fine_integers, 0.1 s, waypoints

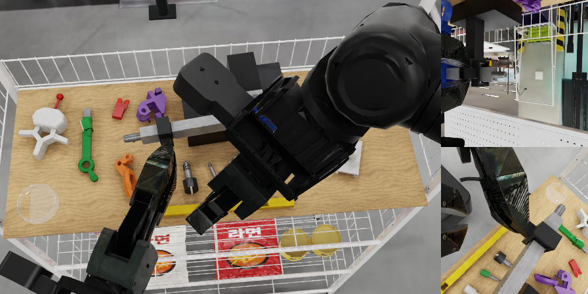R 449 47 134, 0 42 -91, 71 -64 -30, 11. L 507 83 193, 91 -40 3, -2 2 100, 15. Camera 239 38 774, 43 -3 -90, -8 -100 0
44875,4653,13372,-25197,-10473,-2304,1138,50709,8301,19323,13458,8879,9000,1519

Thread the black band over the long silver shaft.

44941,4632,13427,-25154,-10399,-2333,1065,50695,8128,19215,13566,8794,8927,0
